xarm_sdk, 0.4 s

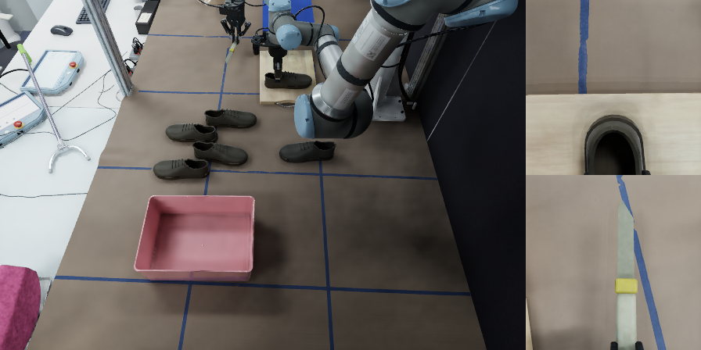R 557 -282 64, 5 25 -97, 98 -22 -1, 18. L 369 -48 62, 0 0 -100, 4 -100 0, 45. Camera 382 1123 1031, 2 -57 -82, -100 -3 -1
right.set_servo_cartesian([557.0, -281.8, 63.7, -179.6, -14.8, 77.1])
right.set_gripper_position(170)
left.set_servo_cartesian([368.6, -48.4, 62.1, 179.8, 0.0, 2.1])
left.set_gripper_position(438)

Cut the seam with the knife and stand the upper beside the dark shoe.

right.set_servo_cartesian([429.8, -251.1, 48.1, -180.0, -13.8, 68.9])
right.set_gripper_position(3)
left.set_servo_cartesian([368.7, -48.6, 62.2, 179.8, 0.1, 2.1])
left.set_gripper_position(46)
